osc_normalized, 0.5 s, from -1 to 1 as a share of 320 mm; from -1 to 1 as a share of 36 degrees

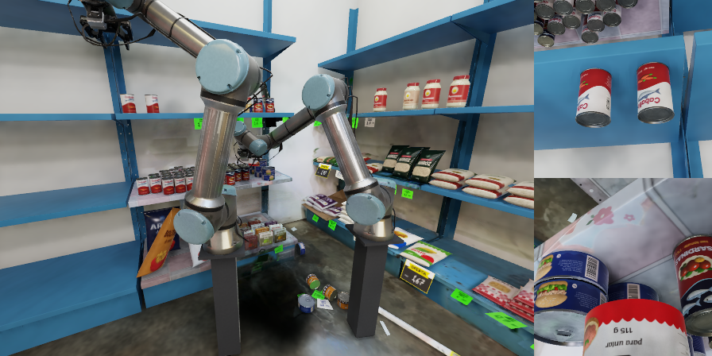R 542 148 557, 74 -27 -62, 34 94 1, 65. L 199 656 1051, 84 14 -53, -17 99 0, 66. Camera -771 231 794, 96 -12 -26, -13 -99 -1

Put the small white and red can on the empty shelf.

[-0.028, -0.100, 0.108, -0.009, 0.009, 0.081, 0.21, 0.000, 0.000, 0.000, 0.000, 0.000, 0.000, -0.52]
